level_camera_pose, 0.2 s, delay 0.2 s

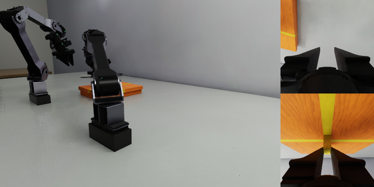R -168 189 1087, 50 71 49, -70 -1 71, 14. L -429 89 1156, 29 87 41, -89 9 44, 33. Camera 260, 0 23 97, 100 0 0
R458547522550571549430499571014 L393522539529587541411509544033

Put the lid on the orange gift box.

R458549522550571549430500571000 L393522539529587541411509544034
